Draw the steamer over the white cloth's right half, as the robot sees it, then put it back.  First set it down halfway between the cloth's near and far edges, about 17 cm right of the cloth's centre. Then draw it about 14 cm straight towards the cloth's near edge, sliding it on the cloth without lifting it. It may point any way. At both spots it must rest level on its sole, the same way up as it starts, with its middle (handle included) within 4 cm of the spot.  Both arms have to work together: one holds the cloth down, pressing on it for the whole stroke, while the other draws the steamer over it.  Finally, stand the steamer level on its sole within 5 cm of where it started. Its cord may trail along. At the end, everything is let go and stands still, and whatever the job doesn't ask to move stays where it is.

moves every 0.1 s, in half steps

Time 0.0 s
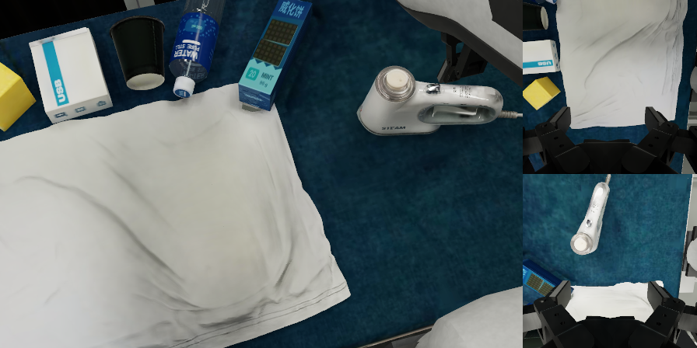C566 R545637346501600502525501403085e572553230 L423635318501600503524503403085e450553201

R501508502 L501512502500500500460
R504514507500502500500 L505522505501500498460
R510534515501506498500 L509552511501500498460
R514554523499510496500 L514580516499500496460
R517560521497512495500 L517584515498500493460
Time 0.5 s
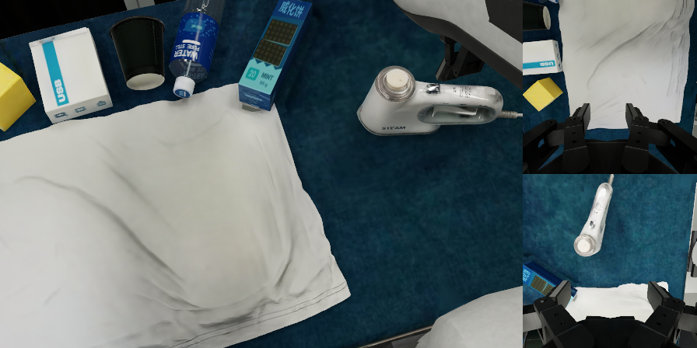C566 R546638347501600503523503403085e572553230 L423638319500600505524505403042e450553201

R520572524496516491500 L522596517496498491460
R523576529495518488500 L526600520497498489472
R524582534496520486500 L527606522497498487487
R520568526497516489500 L522586517497498489500
R522570527497518489500 L520588516497498489500
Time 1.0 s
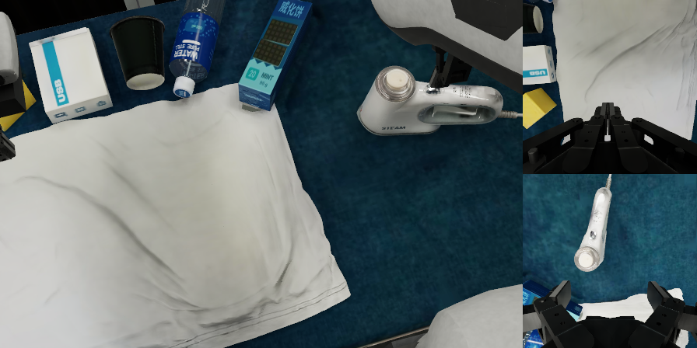C566 R549651353505600502513501401085e568549240 L426655323505600504525503403001e447549212

R523572529497522487500 L520590518499498487500
R526578532498524485500 L523598521500498485499
R520566524497518487500 L519582514499500487499
R520570526497518489500 L519588514497500489499
R521572529497520489500 L518592516499500489499
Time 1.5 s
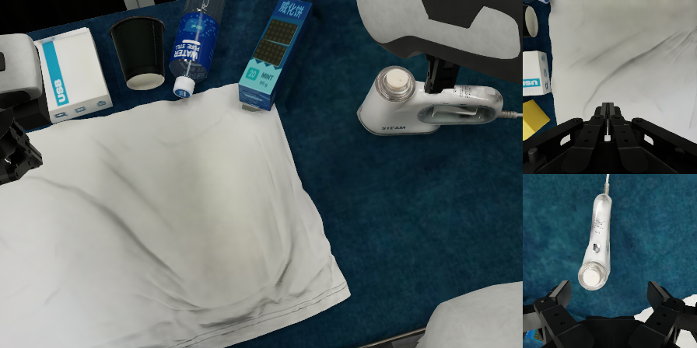C566 R552661357511599501500501400085e564546252 L429668327510599505527503404001e444546224

R522574531497520489500 L520596518499500489499
R519564528496516491500 L515586513498500491499
R515556527496512491500 L514580510496500491499
R511546526498510493500 L512570510498500493499
R510540524498510493500 L509560511498502493499
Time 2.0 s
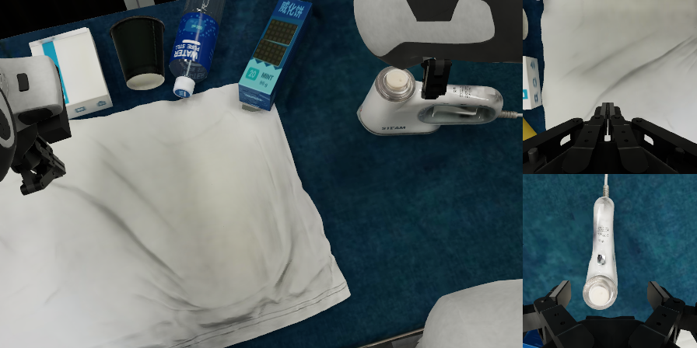C566 R555671361514599499492500400085e562545262 L432681329514599505528501404001e441545237

R509534521498508493500 L507550510
R509530519498506493500 L505544512
R508526517499504496500 L505536512
R506522514 L503528511
R505520512 L503526511
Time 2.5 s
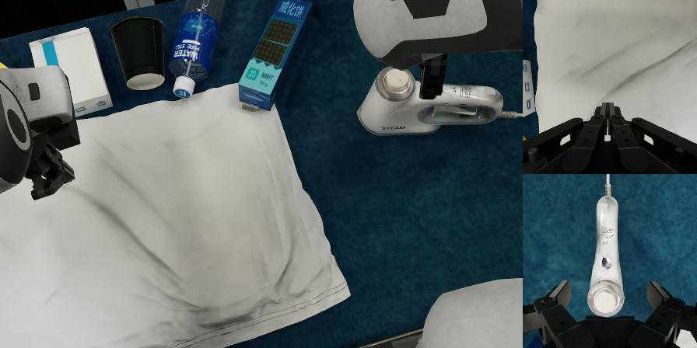C566 R556675363516599499489500401085e562545268 L433687330515599505527501404001e440546245

R507520512499504496500 L503528511499500496499
R507522512499504496500 L503530511
R507524512499504496500 L504532509
R505522512 L502528509
R504518509 L502522507
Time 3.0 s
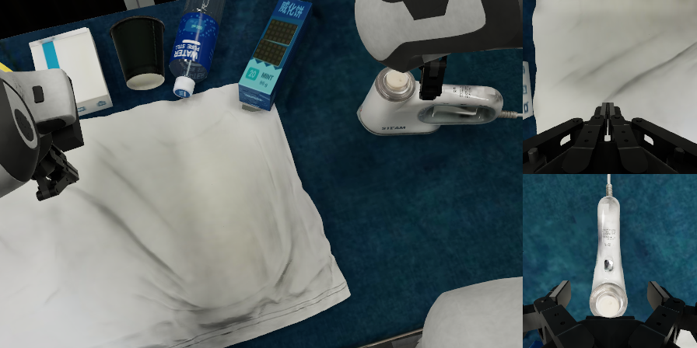C566 R556676364516599499488501401085e562545270 L434690331516599505528500404001e440546248

R502514509 L500516506
R502512507 L500512506
R502510507 L500512506
R504510507 L501512504
R504510507 L501512504
R504510507 L501512504
R505510505 L501512504
R503512505 L501512504
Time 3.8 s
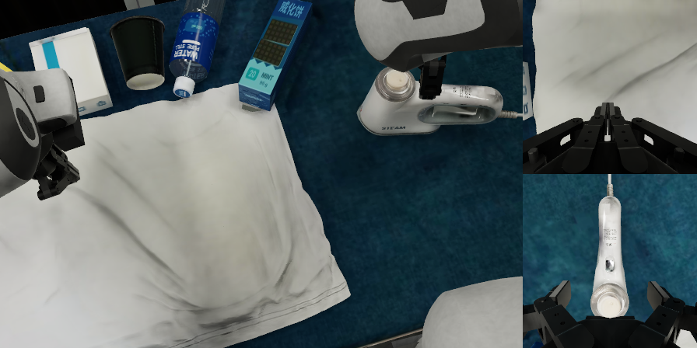C566 R557677364517599499487501401085e562545271 L434690331516599505527500404001e440546249

R503510505 L499512504
R501510504 L499510504
R501508504 L499506502
R501508504
R503508505
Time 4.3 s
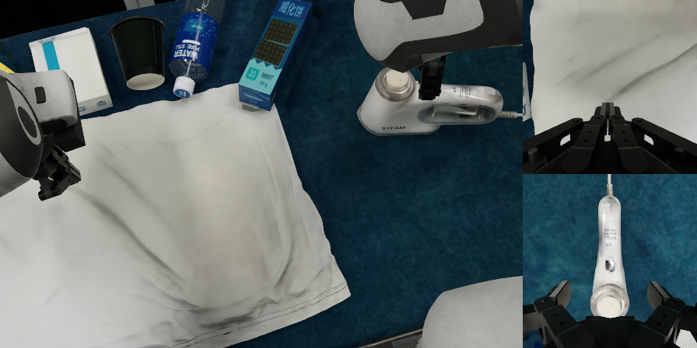C566 R557677364517599498487500401085e562545271 L434692331517599504527500404001e440547252

R503508505
R501506504
R501506504
R501504504
R501504502
R501504502
R501504502
R501504502
R501504502
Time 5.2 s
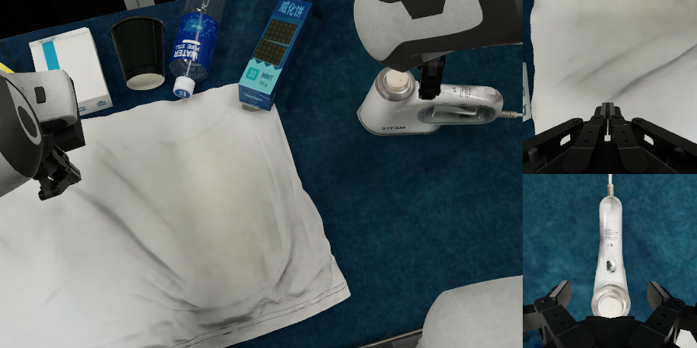C566 R557677364517599498487500401085e562545272 L434692331517599504527500404001e440547252

R501504502
hold
hold
hold
hold
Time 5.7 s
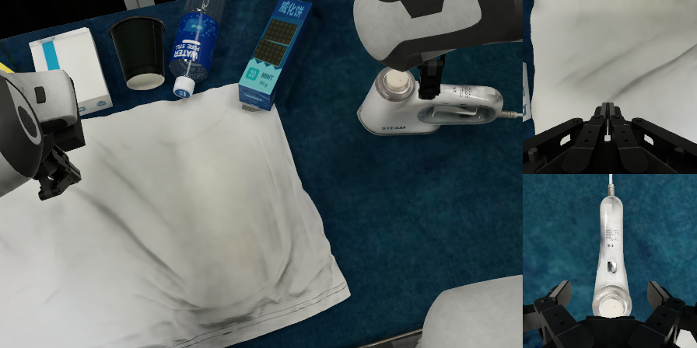C566 R557678365518598498487500401085e562545273 L434692331517599504527500404001e440547252

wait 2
R501504498
R501510496
R502526494
R505542491
R508562488
R511576484498498501500
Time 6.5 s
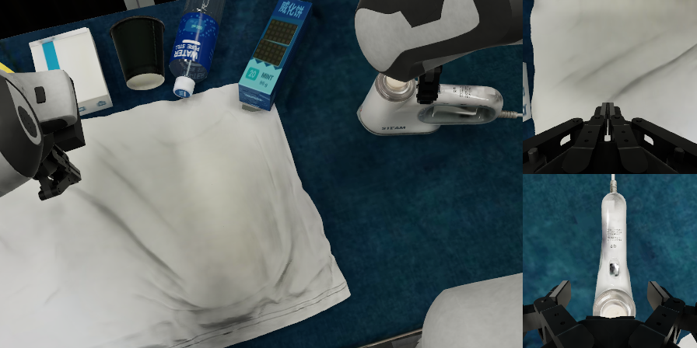C566 R558683365518598499487501401085e562546278 L434692331517599504527500404001e440547252

R511576484
R510570486
R509552490498498499487
R507536491500498500487
R506516493500500500477
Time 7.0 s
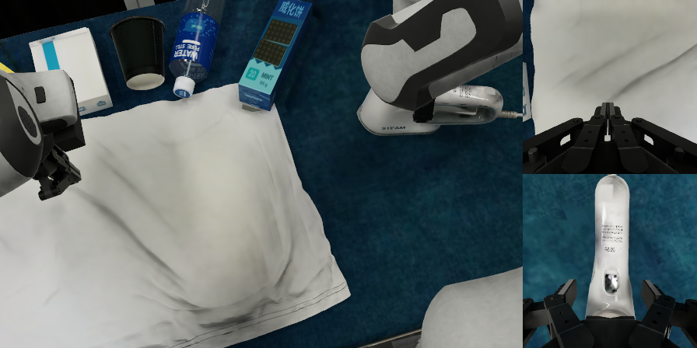C566 R559694364518598498489500401073e562548287 L434692331517599504527500404001e440547252

R505502495502500501489
R507494496502500501484
R507492496502500501494
R507492496500500500490
R507492496500500500495
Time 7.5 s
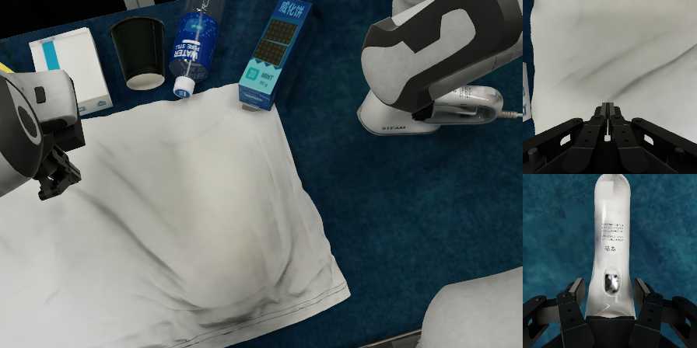C566 R558695364518598498489500401054e562548288 L434692331517599504527500404001e440547252

R507490496500500500490
R507488496500500500494
R507488496500500500460
R507490496500500500460
R507490496500500500460
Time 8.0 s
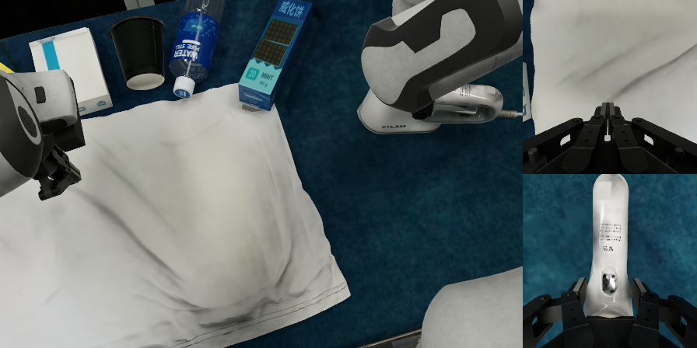C566 R558695364518598498489500401050e562548288 L434692331517599504527500404001e440547252

R507490496500500500460
R507490496
R507490496
R507490496
R507490496
R505490495
R502480494
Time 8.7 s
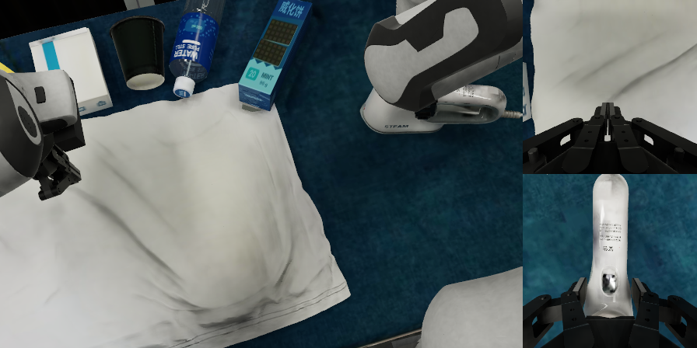C566 R560695364518598497488499401050e562548287 L434692331517599504527500404001e440547252

R497468495
R495444496
R492422498
R490422499
R487428501
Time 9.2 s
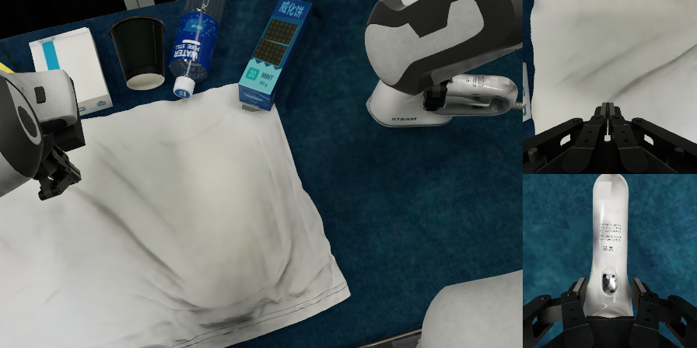C566 R561687363518598497488499401050e562546281 L434692331517599504527500404001e440547252

R487452501
R488474499
R488490497
R488498497
R490498499
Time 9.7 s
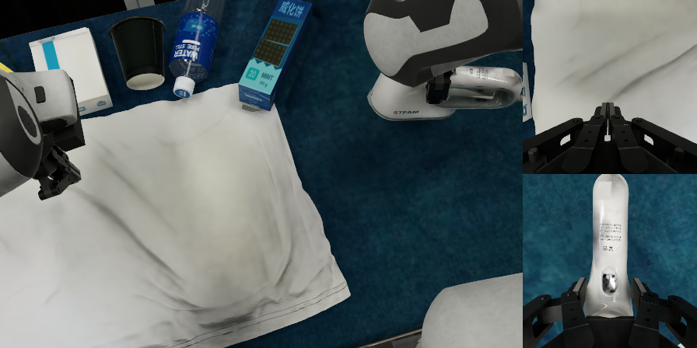C566 R560682363518598497489499401050e562546275 L434691331517598505527500404001e440546251

R491496502
R491494504
R493494504
R493494504
R495494505
R495494505
R495494505
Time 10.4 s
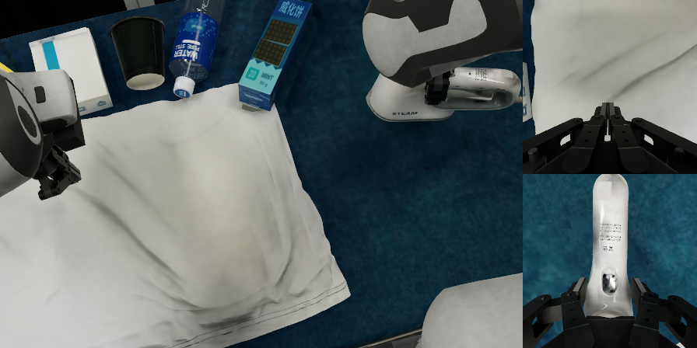C566 R560683363518598497489499401050e562546275 L434691331517598505527500404001e440546251

R495494505
R496494505
R497496503
hold
hold
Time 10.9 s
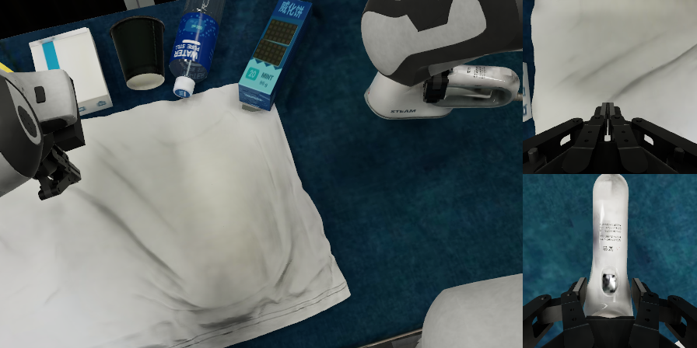C566 R559682363518598498489500401050e562546275 L434691331517598505527500404001e440546251

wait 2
R489502495
R478502490
R452502478
R431500466501498498490
R430500462
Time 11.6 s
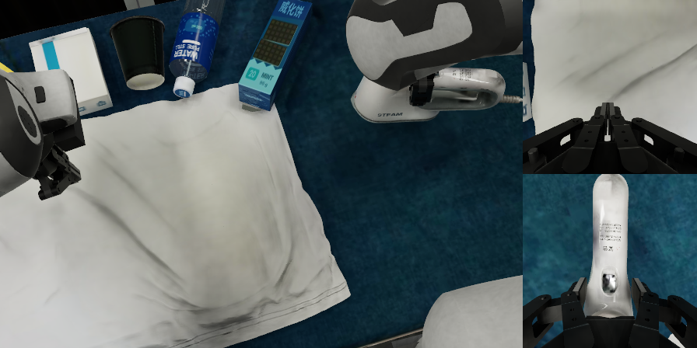C566 R552682361517599498491499400050e561545274 L434691331517598505527500404001e440546251

R423500456502500499490
R422500451502500499490
R423500449502500499490
R441498459
R439498458501500498490 L500506500
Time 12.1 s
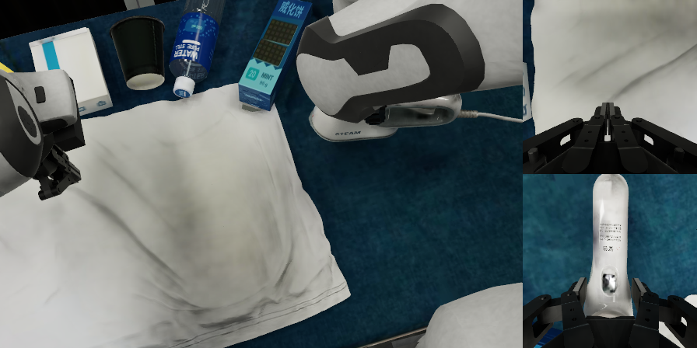C566 R537682354517599498495499400050e559545270 L434692331517598504527500404001e440546251

R435500457501500498490 L499512502
R426500454502500499490 L499518502
R438500462 L497518503
R434500461503500497490 L496530507
R435500459503500497490 L493542509
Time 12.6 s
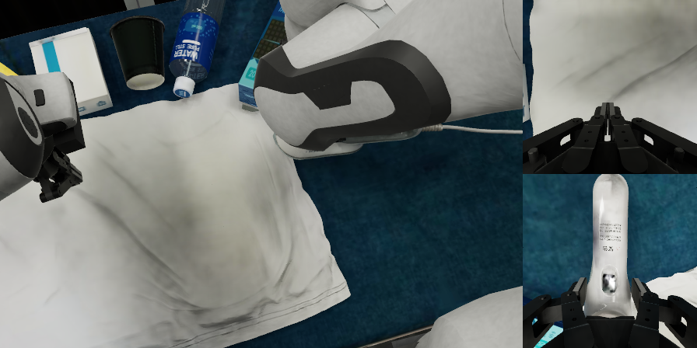C566 R524682347517599499499499400050e557545268 L434692331518598505527500404001e440547252

R427500457502500499490 L493554510
R437500466 L493552510
R431498466502500499490 L492556512
R426498467 L494556515
R417498464501500498490 L495556519
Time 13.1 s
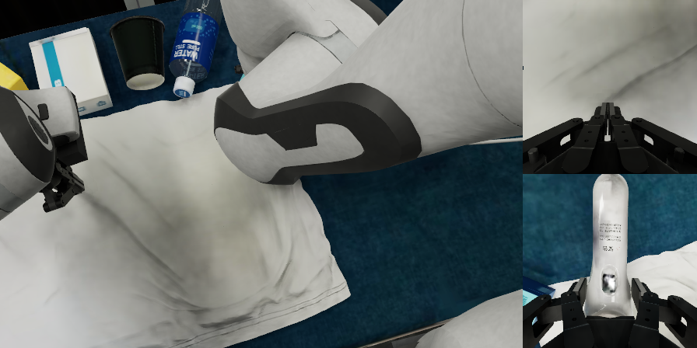C566 R513682341517599500502500400050e556545267 L433698330518598505528500404001e440548257

R429500472 L496548522
R425504471 L499544525
R419508469498502499490 L499538525
R410512466 L501536525
R421514472 L500532523
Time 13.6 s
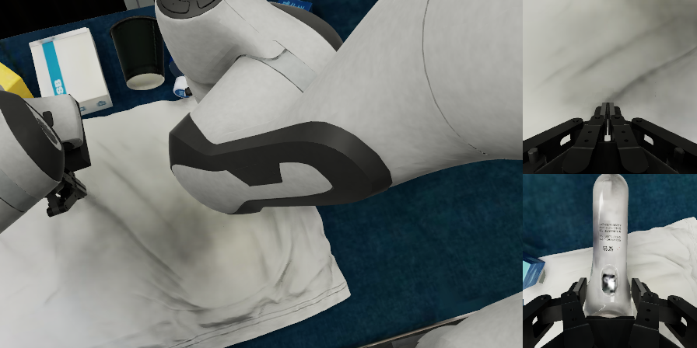C566 R498680333518598502506501400050e554546266 L433703330517598505527500404001e440550263

R419526471 L500534523
R422534474496506499490 L498534522
R426538475498506499490 L498534522
R442534486 L498532520
R456540494 L500532516
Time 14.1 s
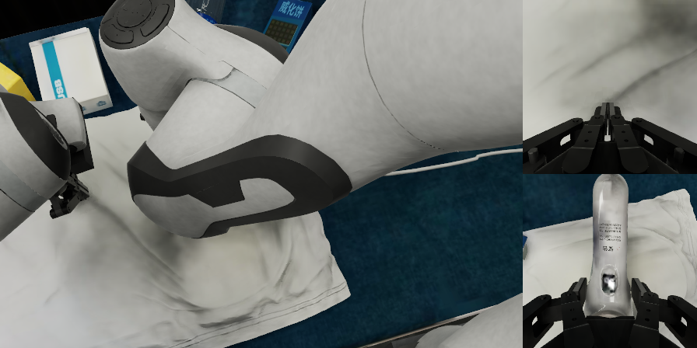C566 R488683327517598501505500400050e550546271 L433705330517598505527500404001e441551266

R470544504 L500532515
R477546508 L499530512
R479542507 L499528512
R481540507 L497526510
R483536508 L498524508
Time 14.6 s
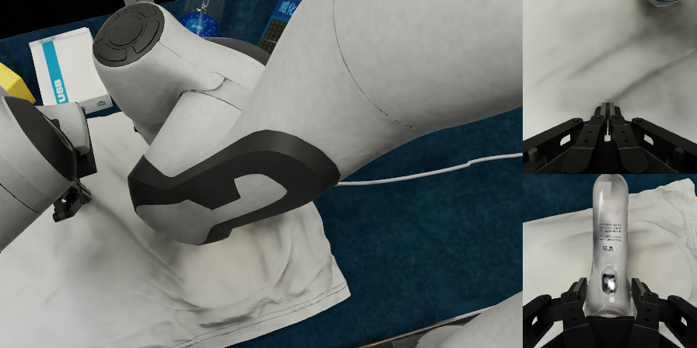C566 R486688326518598500505499400050e547548277 L434706330517598505527500404001e441551267

R485534510 L498522506
R485534510 L498520506
R487534511 L498520508
R487532511 L498520508
R489528511 L496520507
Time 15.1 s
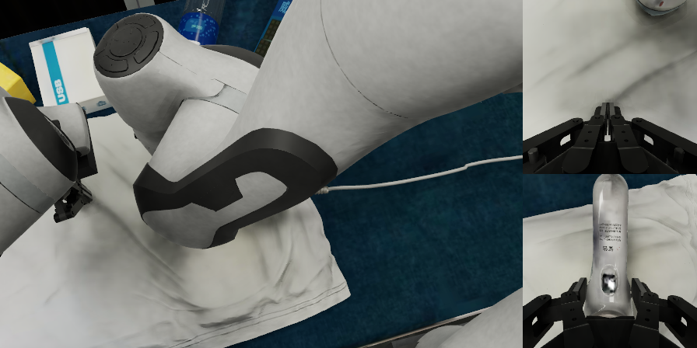C566 R485692326518598500505499400050e546548280 L434707329517598505527500404001e441551268

R489522511 L496520507
R489518511 L496520507
R489516511 L496520507
R489516511 L498520508
R489516511 L498518508
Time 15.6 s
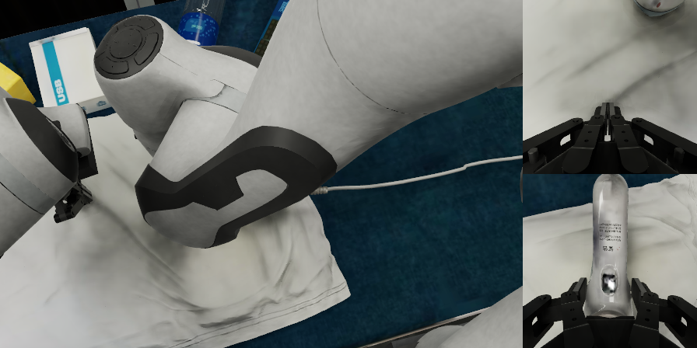C566 R485692327518598501505500400050e545549282 L434707330517598505527500404001e441552268

R490514507 L498516508
R492512506 L498516508
R495508503 L498516508
R498506501 L498516508
R500506500 L498516508
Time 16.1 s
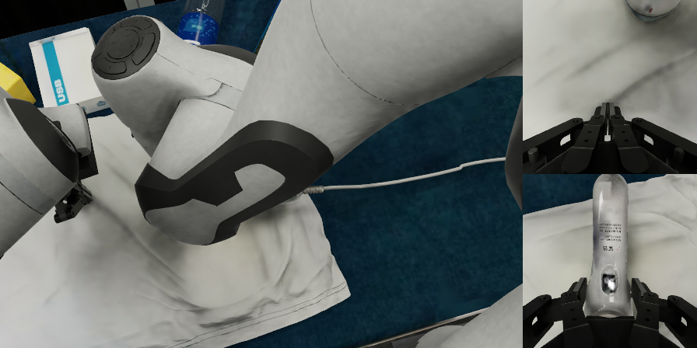C566 R484693328518598501504500400050e545549284 L434707330517598505527500404001e441552268

R500506500 L498516508
R500506500 L498516508
R500506500 L498516508
R500506500 L498514508
R500506500 L498514508
R501506498 L498514508
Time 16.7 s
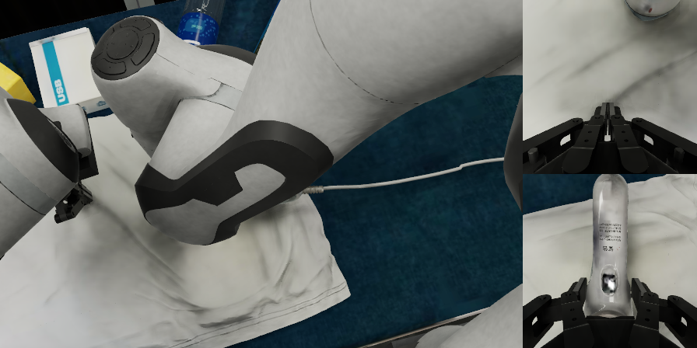C566 R484693328518598501504501400050e545550284 L434707330517598505527500404001e441552268

R501506498 L498514508
R501504498 L498514508
R508504488 L499514502
R515504475 L501514496
R527504454 L501514496
R537504434 L501514496
R551504406 L501514496
R562504382 L501514496
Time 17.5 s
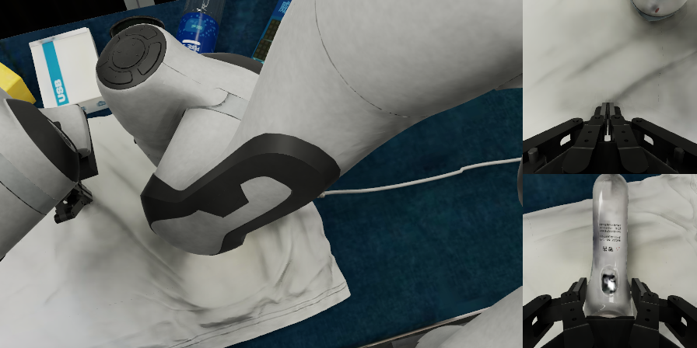C566 R484693326517599502504502400050e545549282 L434707330517598505527501404001e440552268

R559506392 L501514496
R562506397 L501514496
R560506405 L501514496
R560506405 L501514496
R560506403 L501514496
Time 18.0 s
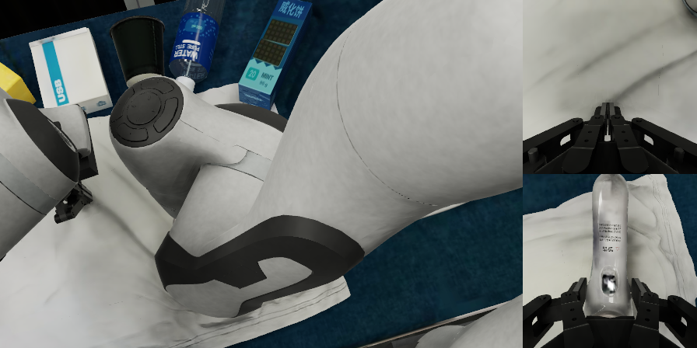C566 R489693310516599502503501400050e549547270 L434707330517598506527501404001e440552268

R561506401 L501514496
R563506401 L501514496
R562506405 L501514496
R562506411 L501514496
R556506435 L501514496
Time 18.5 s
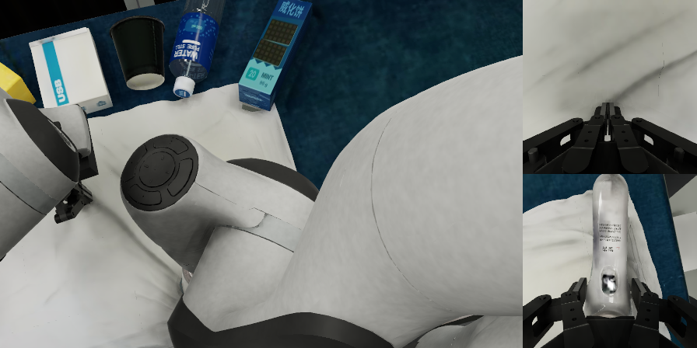C566 R492693296517599501503501400050e553546260 L434707330517598506527501404001e440552268

R554506447 L501514496
R550506454 L501514496
R545506465 L501514496
R541506474 L501514496
R530506488 L501514496
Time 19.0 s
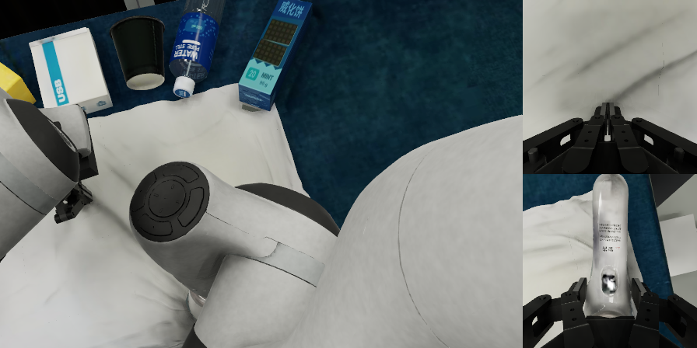C566 R494694292517599501503501400050e555546256 L434707330517598506527501404001e440552268

R523506498 L501514496
R518508503 L501514496
R517508505 L501514496
R512508508 L501514496
R509508513 L501514496
R503508518 L501514496
R501508519 L501514496
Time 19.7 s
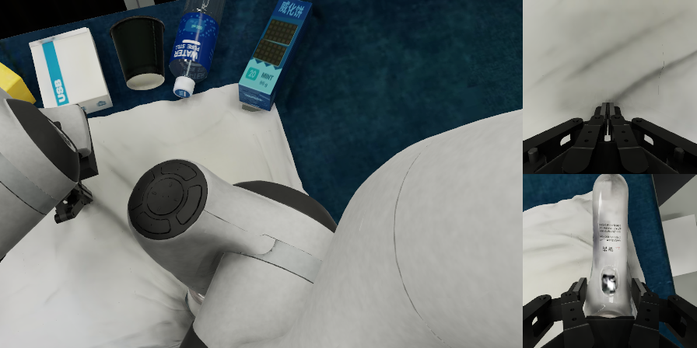C566 R494694293517599502504501400050e555546257 L434707330517598506527501404001e441552268

R502510515 L501514496
R506510510 L501514496
R509510505 L501514496
R510510503 L501514496
R510508503 L501514496
R510508503 L501514496
R510508503 L501514496
R510508503 L501514496
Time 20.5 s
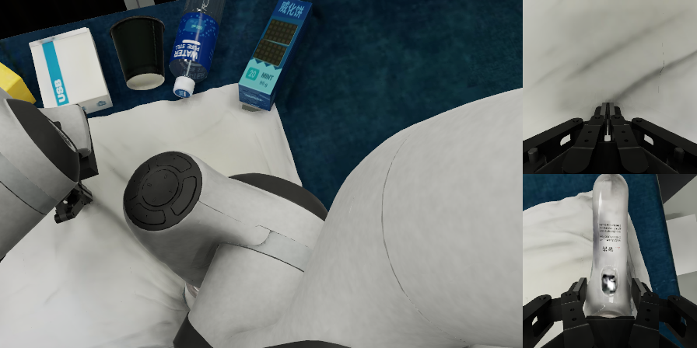C566 R493694294517599502504501400050e554546258 L434707330517598506527501404001e441552268

R510508503 L501514496
R510508501 L501514496
R510508501 L501514496
R512508501 L501514496
R512508501 L501514496
R512508501 L501514496
R512494501 L501514496
R512482501 L501514496
R513452504 L501514496
R517422507 L501514496
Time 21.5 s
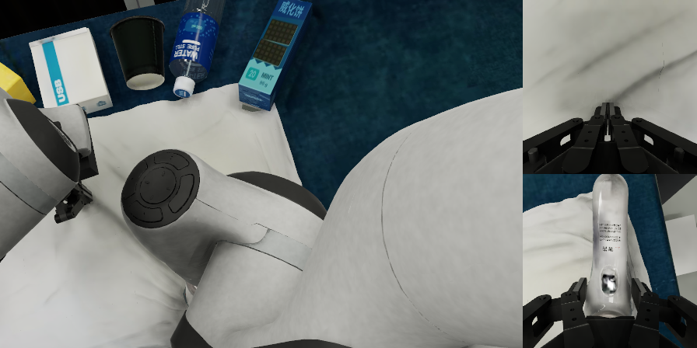C566 R493693294518598501503501400050e554546258 L434707330517598506527501404001e441552268

R516422509 L501514496
R527414524 L501506496
R538416534 L501496496
R541428530501498504490 L501494496
R554444538 L501474496
